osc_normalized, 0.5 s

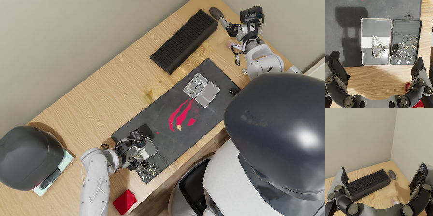R 450 -391 351, 93 -37 -4, -37 -93 0, 121. L 333 206 75, -9 -51 -86, -99 9 6, 121. Camera 158 216 1197, 22 -19 -96, -66 -76 0

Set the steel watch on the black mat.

[0.000, 0.000, 0.000, 0.000, 0.000, 0.000, -1.00, -0.005, -0.032, -0.032, 0.016, 0.019, -0.050, -1.00]
